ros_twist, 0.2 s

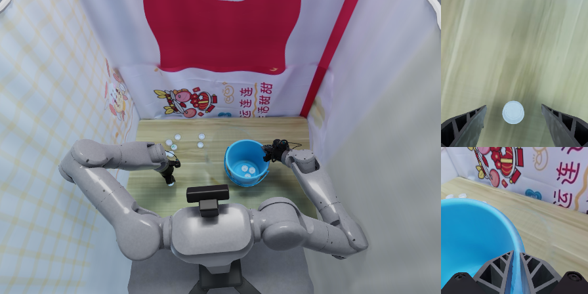R 429 -257 175, 67 51 -54, 53 -84 -12, 4. L 356 198 78, 5 -14 -99, -98 -21 -2, 54. Camera -157 -27 1248, 49 -2 -87, -8 -100 -2

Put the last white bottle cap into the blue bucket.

right_twist: {linear: {x: 0.000, y: 0.000, z: 0.000}, angular: {x: 0.00, y: 0.00, z: 0.00}}
right_gripper: {position: 0.000}
left_twist: {linear: {x: -0.003, y: 0.077, z: -0.050}, angular: {x: -0.02, y: 0.04, z: -0.02}}
left_gripper: {position: 0.055}
